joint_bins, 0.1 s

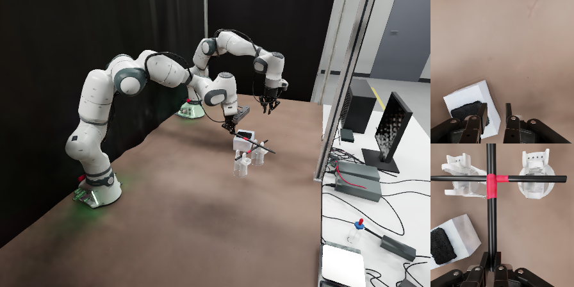R joints 26 25 21 -100 0 135 64, 488 -11 213, 4 26 -97, -36 -90 -25, 11. L joints -21 30 -5 -79 5 105 -99, 631 262 245, -6 6 -100, 95 -30 -7, 27. Camera 838 -1166 854, -31 80 -52, 93 37 0

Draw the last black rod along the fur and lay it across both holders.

134 139 129 142 126 125 124 0 128 128 128 128 128 128 128 78
